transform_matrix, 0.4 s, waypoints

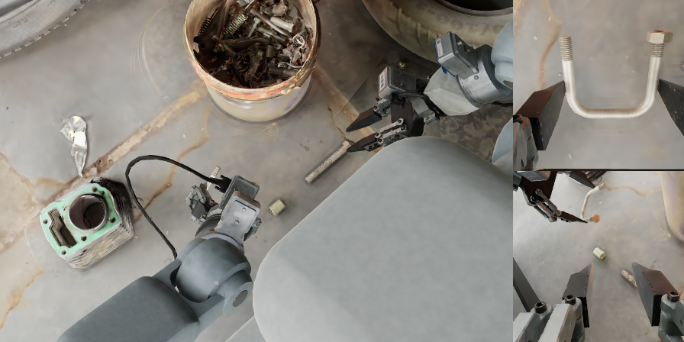R 184 -208 179, 29 70 -65, 67 -63 -39, 35. L 257 -12 73, 33 -32 -89, -91 -37 -21, 74. Camera 95 66 1445, 12 -10 -99, -67 -75 0
right matrix: 0.684 0.671 0.286 0.184 0.328 -0.634 0.701 -0.208 0.651 -0.385 -0.654 0.179; gripper: 0.035
left matrix: 0.261 -0.905 0.335 0.257 -0.871 -0.370 -0.322 -0.012 0.415 -0.208 -0.886 0.073; gripper: 0.074

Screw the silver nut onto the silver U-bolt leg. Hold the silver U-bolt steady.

right matrix: 0.684 0.671 0.287 0.184 0.328 -0.634 0.700 -0.208 0.652 -0.385 -0.654 0.179; gripper: 0.036
left matrix: 0.463 -0.863 0.204 0.267 -0.853 -0.496 -0.163 0.000 0.242 -0.098 -0.965 0.057; gripper: 0.033
